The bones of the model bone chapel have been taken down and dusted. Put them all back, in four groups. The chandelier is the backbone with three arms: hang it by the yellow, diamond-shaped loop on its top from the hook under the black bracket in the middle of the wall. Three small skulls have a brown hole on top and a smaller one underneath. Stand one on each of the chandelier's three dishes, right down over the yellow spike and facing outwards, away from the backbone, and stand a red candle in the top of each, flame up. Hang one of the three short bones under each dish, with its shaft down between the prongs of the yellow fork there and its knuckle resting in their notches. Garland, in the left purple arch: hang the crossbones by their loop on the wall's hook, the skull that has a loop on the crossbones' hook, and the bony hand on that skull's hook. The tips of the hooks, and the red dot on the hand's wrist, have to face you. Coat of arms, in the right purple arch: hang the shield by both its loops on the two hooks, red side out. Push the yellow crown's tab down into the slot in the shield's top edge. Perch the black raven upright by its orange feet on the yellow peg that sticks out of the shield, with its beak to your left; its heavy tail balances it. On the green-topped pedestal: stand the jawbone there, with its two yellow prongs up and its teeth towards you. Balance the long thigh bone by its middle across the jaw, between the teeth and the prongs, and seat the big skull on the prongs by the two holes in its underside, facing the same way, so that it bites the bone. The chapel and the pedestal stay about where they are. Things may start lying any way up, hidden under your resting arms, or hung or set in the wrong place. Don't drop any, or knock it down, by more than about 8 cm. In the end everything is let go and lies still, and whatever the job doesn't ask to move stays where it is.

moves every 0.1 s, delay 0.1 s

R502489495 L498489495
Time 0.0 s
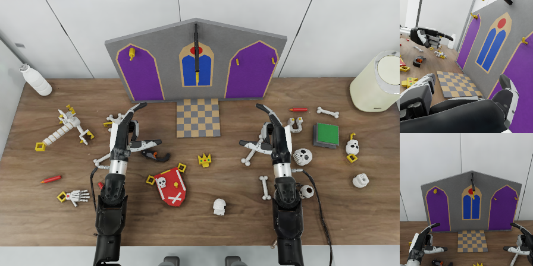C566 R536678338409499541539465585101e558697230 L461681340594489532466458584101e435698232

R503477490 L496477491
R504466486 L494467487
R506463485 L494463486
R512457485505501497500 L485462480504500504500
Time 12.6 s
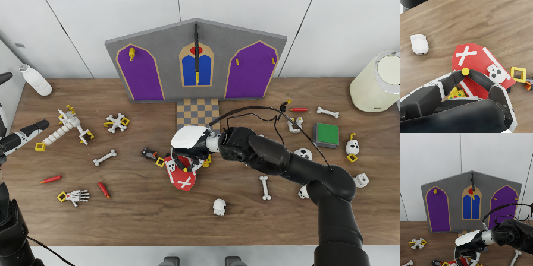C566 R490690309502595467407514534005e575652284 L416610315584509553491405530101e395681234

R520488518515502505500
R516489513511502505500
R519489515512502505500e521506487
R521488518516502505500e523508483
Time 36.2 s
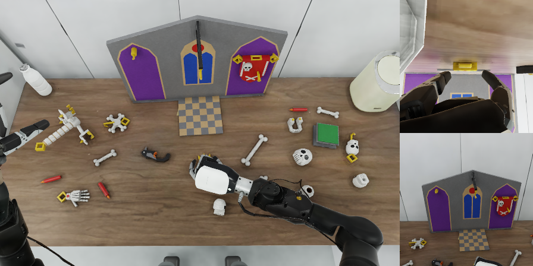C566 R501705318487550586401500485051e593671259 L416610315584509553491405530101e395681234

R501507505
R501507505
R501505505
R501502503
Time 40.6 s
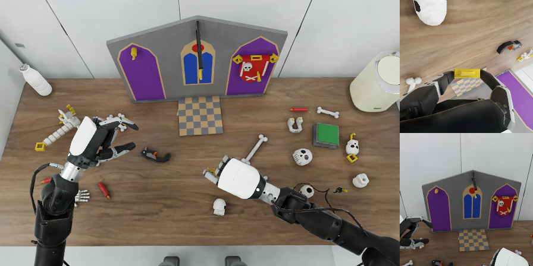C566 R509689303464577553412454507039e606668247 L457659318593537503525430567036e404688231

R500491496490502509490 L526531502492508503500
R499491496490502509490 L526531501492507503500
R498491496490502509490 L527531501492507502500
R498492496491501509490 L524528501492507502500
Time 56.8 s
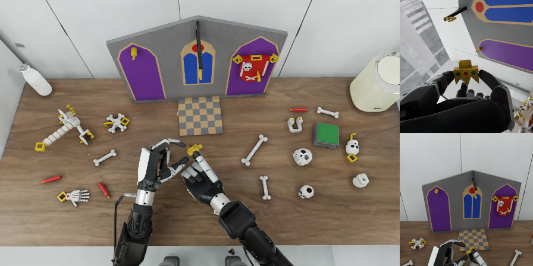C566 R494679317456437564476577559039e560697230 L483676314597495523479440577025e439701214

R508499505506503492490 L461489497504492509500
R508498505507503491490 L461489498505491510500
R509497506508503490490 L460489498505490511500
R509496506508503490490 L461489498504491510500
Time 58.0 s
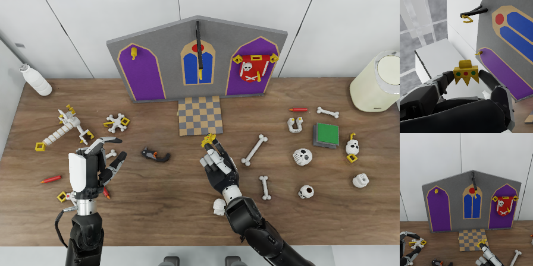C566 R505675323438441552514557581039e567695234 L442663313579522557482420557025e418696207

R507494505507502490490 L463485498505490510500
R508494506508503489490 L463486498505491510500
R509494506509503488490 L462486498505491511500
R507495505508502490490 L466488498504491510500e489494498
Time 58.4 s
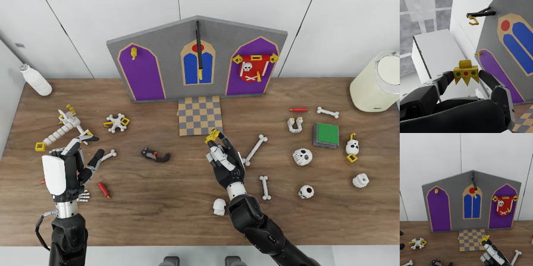C566 R508672325432445548525545586039e569694236 L428657312569528567486414549025e412694206

R507494505509503488490 L469489499503492508500e491496498
R508492506511504485490 L471489499503492508500
R508491506511504484490 L481494499502495506500
R508491507511503484490 L491497499501498502500
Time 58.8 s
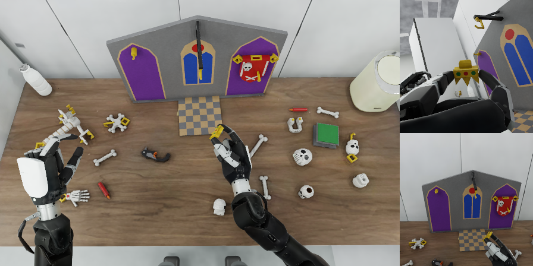C566 R511669327425452545536527589039e573692239 L418653312559531575490411544026e409692206

R508491507512503484490 L497500500
R507491507512504484490e507495506
R506492506511504484490e505496506
R506492506511504484490
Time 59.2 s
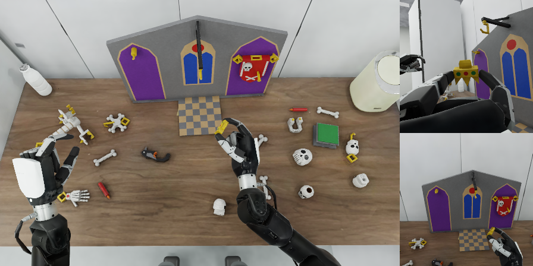C566 R514666329417462542544504590039e576690242 L418654312559531575490411544026e409692206

R506491506511504484490
R506491507511504484490
R505491506511504483490
R505491506511504483490
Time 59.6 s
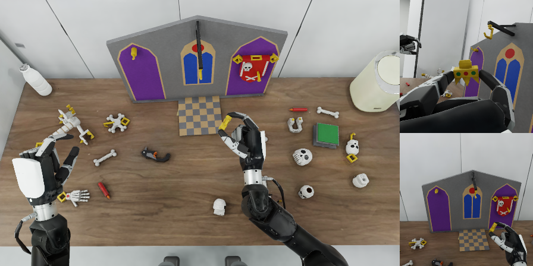C566 R516661331413474542548480586039e579688244 L418653312559531575490411544026e408692206

R504492507511504483490e506494507
R504492507511504484490e504495507
R503496505506503491490
R504496505506503492490
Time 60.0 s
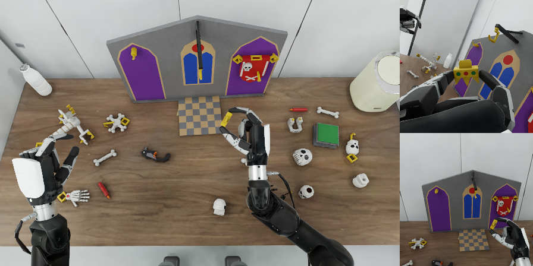C566 R517659333411486544545460580039e581685247 L418653312559531575490411544026e408692206

R503495505507503489490
R504494506507504489490
R503494506508504489490
R502494505508503488490
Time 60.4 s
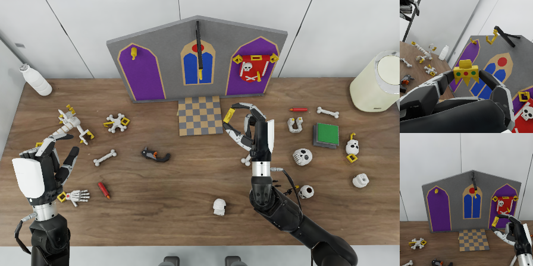C566 R519657334412493547543446573039e583684249 L418653312559531575490411544026e408692206

R502496505507503489490
R502497504504502494490e501499501
R501499502e498502498
hold
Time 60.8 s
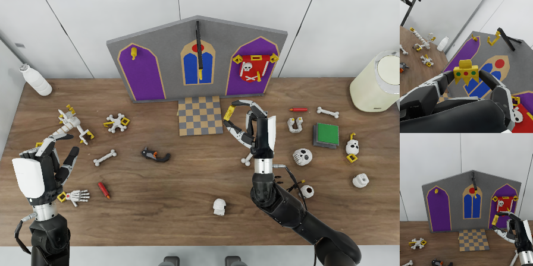C566 R519655335413499548539438568039e584682251 L418653312559531575490411544026e408692206

hold
hold
hold
R501498502504502493490
R502495505509504487490
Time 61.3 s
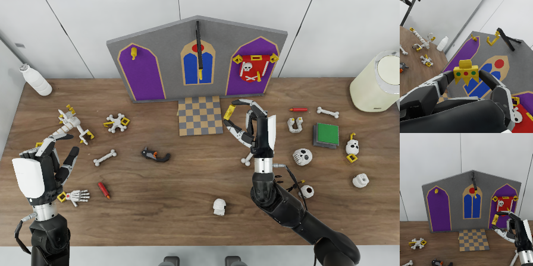C566 R519655335413501550538436567039e584682252 L418653312559531575490411544026e408692206

R503494508510505484490
R504493509511505484490
R503493509511505484490
R504493510511505483490e504492508
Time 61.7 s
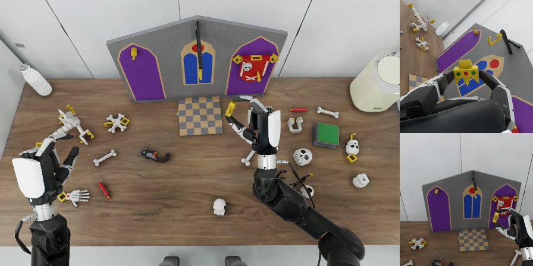C566 R520653338418511557526420554039e586679254 L418653312559531575490411544026e408692206

R504493511511506483490e503493508
R505493512510506485490
R506492513510506485490
R505491512511506484490
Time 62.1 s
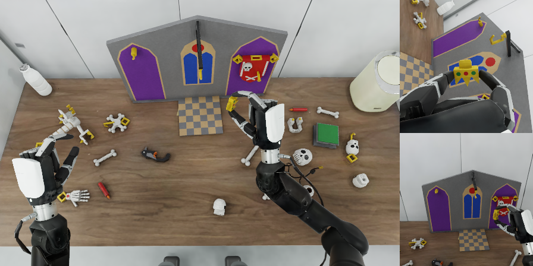C566 R521651341427520565511409541039e588676257 L418653312559531575490411544026e408692206

R504492511511506483490
R504493511511506483490e502493507
R504492512511505483490e501494506
R505494513509505485490
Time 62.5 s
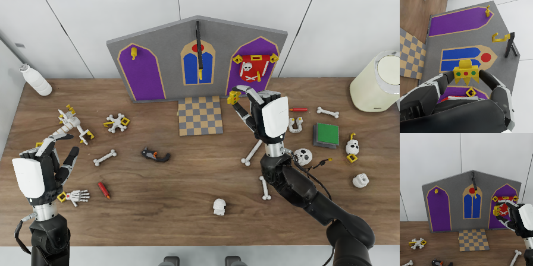C566 R521649345437527573490404526039e589672261 L418653312559531575490411544026e408692206

R505493513510506485490
R505492513511506484490
R505493514511506484490
R504493514511506483490e498495507
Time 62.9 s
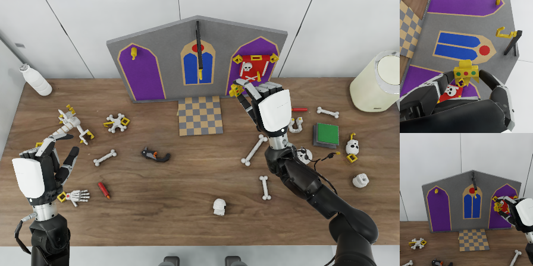C566 R523647349449528582472405515039e590669264 L418653312559531575490411544026e408692206

R505492515510506483490e497497505
R507492516509506486490
R507492516509506485490
R506492516510506484490
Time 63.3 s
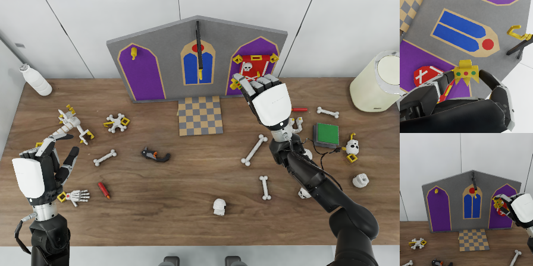C566 R524645354462526589451413505039e590666267 L418653312559531575490411544026e408692206

R507491516510506483490e499492508
R506492517510506483490e497494507
R508492517509506485490
R509491518509506485490
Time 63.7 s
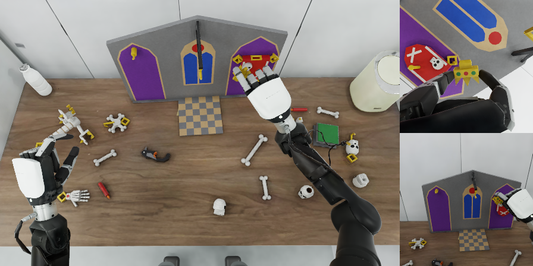C566 R526644359475522594432427499039e590662270 L418653312559531575490411544026e408692206

R509490518509506483490
R509490519509506482490e498489510
R509490519509506482490e497491509
R511491520508506485490
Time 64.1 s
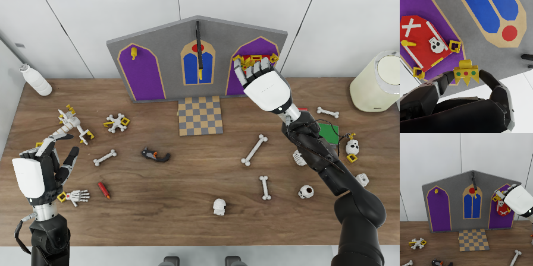C566 R528642366487514598416446497039e590657274 L418653312559531575490411544026e408692206

R512490520508506484490
R511490519507506483490
R513490519508507482490
R515490520508507482490e498485509
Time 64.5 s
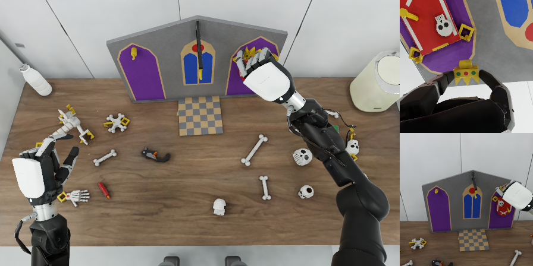C566 R533640373498506600406467500039e590652277 L418653312559531575490411544026e408692206

R515494519507506484490e496489508
R515498517504506488490
R509499512503504492490
R504502506502501496490
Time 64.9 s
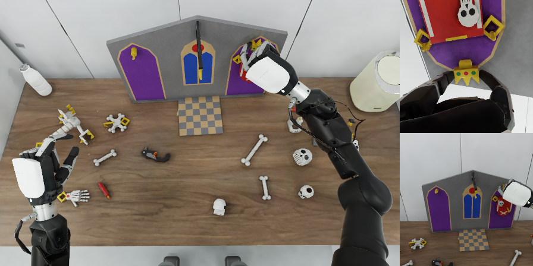C566 R538640379506499600401484506039e589649279 L418653312559531575490411544026e408692206

R501506502
R500509500e493511498
R499509499e493512498
R500509500
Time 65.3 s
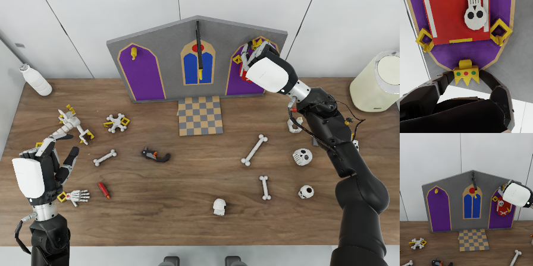C566 R537642379505497600401487505039e588650280 L418653312559531575490411544026e408692206

R501510500
R501509500
R500506500
R500503500
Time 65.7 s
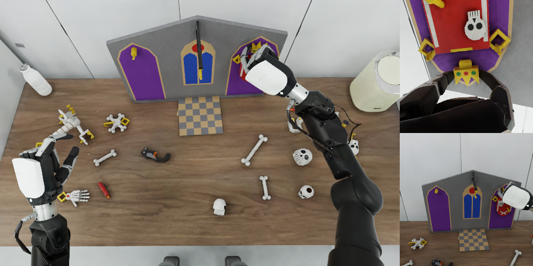C566 R538645379506498600401486505039e586652279 L418653312559531575490411544026e408692206

Re497505499
Re497505499
hold
hold
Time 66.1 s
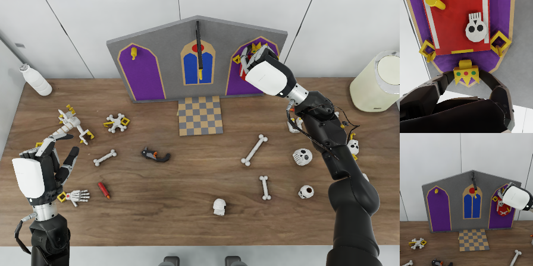C566 R538645379506498600401487506039e585653279 L418653312559531575490411544026e408692206

hold
R500502500
R499504500499498499490
R499503501
R500501501
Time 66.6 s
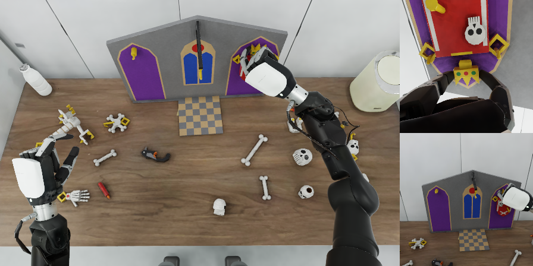C566 R538647379504499600401487504039e585653279 L418653312559531575490411544026e408692206

hold
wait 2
R500503501
R500507500
R500508500
